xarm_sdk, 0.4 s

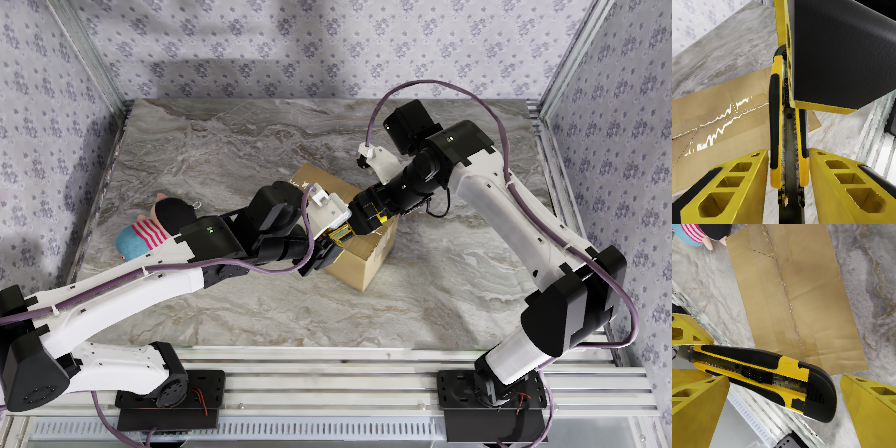R 262 -78 231, 8 44 -89, 62 -72 -30, 92. L 216 2 227, 43 -62 -66, -82 -57 0, 31. Camera -164 -9 923, 51 0 -86, 0 -100 0
right.set_servo_cartesian([262.0, -78.4, 231.4, -161.3, -19.4, 34.1])
right.set_gripper_position(842)
left.set_servo_cartesian([215.6, 1.6, 226.8, 179.6, -48.6, -54.8])
left.set_gripper_position(283)

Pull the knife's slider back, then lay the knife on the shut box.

right.set_servo_cartesian([263.3, -75.9, 226.5, -161.0, -21.3, 32.1])
right.set_gripper_position(847)
left.set_servo_cartesian([215.1, 1.1, 226.7, 179.7, -48.4, -55.2])
left.set_gripper_position(163)
